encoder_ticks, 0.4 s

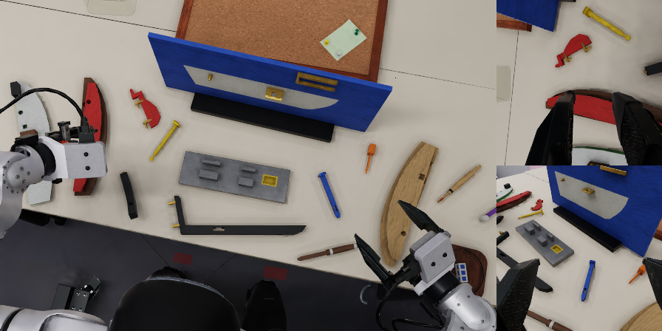R joints 8 -44 -39 -17 37 29 70, 242 -225 163, 66 72 -24, 74 -68 -2, 82. L joints 0 82 10 -21 -13 20 -52, 287 243 135, 55 -29 -78, -83 -20 -51, 28. Camera 82 -54 940, 26 5 -96, 20 -98 0
2138,1548,1609,1849,2466,2372,2841,82,2051,2977,2161,1806,1897,2275,1451,28

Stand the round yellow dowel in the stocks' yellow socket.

2124,1564,1642,1875,2459,2312,2869,82,1824,2949,1876,1941,2184,1890,1465,27
